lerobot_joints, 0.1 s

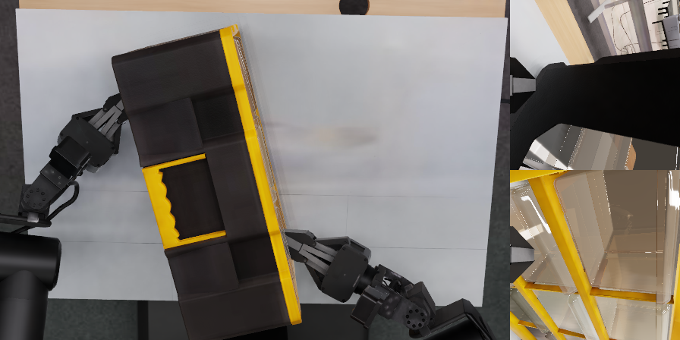R joints 34 -29 19 -102 -1 -22 33, 188 -48 159, 40 88 -27, 91 -41 0, 0. L joints 14 22 -5 -81 3 -5 -33, 381 207 69, 67 -56 -49, -65 -76 -1, 0. Camera 515 4 1173, -21 0 -98, 2 -100 0
{"right_j1.pos": 34.3, "right_j2.pos": -28.9, "right_j3.pos": 19.3, "right_j4.pos": -101.8, "right_j5.pos": -0.6, "right_j6.pos": -21.8, "right_j7.pos": 33.4, "right_grip.pos": 0, "left_j1.pos": 13.8, "left_j2.pos": 21.8, "left_j3.pos": -5.3, "left_j4.pos": -81.4, "left_j5.pos": 2.7, "left_j6.pos": -4.7, "left_j7.pos": -32.8, "left_grip.pos": 0}

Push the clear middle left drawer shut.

{"right_j1.pos": 33.1, "right_j2.pos": -29.4, "right_j3.pos": 19.5, "right_j4.pos": -101.0, "right_j5.pos": -1.6, "right_j6.pos": -22.5, "right_j7.pos": 35.6, "right_grip.pos": 0, "left_j1.pos": 14.0, "left_j2.pos": 20.2, "left_j3.pos": -6.7, "left_j4.pos": -82.7, "left_j5.pos": 1.5, "left_j6.pos": -3.3, "left_j7.pos": -31.4, "left_grip.pos": 0}
